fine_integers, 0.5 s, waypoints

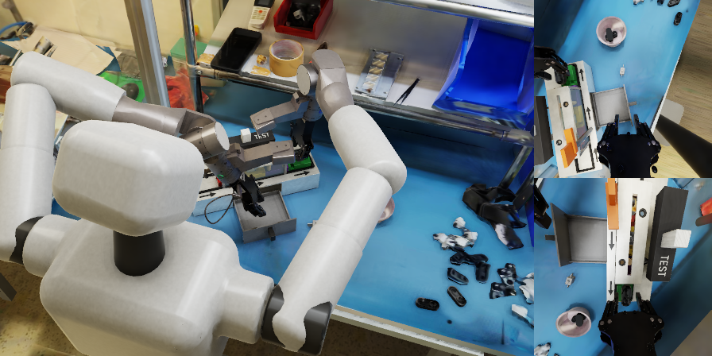R 560 -93 115, 1 14 -99, 79 60 9, 39. L 354 -60 131, 17 -38 -91, -91 -41 0, 34. Camera -310 -292 1108, 60 19 -78, 31 -95 0
55988,-9320,11478,-13647,-27625,-1980,3916,35431,-6044,13066,23982,-15578,5302,3381

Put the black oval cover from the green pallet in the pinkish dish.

55881,-9251,11038,-13612,-27610,-1927,1276,35422,-6042,13061,23981,-15593,5280,3188
